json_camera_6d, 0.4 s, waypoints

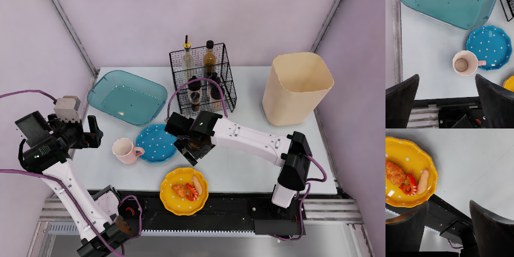R 27 92 846, -8 23 97, 73 -65 21, 62. L -347 13 772, 10 -40 91, 100 5 -8, 86. Camera 943, -4 -52 -86
{"right": {"position": [0.027, 0.092, 0.846], "rotation": [-0.682, -0.722, 0.118, 0.728, -0.652, 0.212], "gripper": 0.062}, "left": {"position": [-0.347, 0.013, 0.772], "rotation": [0.013, -0.915, -0.403, 0.995, 0.051, -0.083], "gripper": 0.086}}

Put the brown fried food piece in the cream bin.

{"right": {"position": [-0.047, 0.187, 0.871], "rotation": [-0.851, -0.519, 0.079, 0.502, -0.760, 0.412], "gripper": 0.063}, "left": {"position": [-0.347, 0.013, 0.772], "rotation": [0.014, -0.915, -0.402, 0.995, 0.052, -0.084], "gripper": 0.086}}
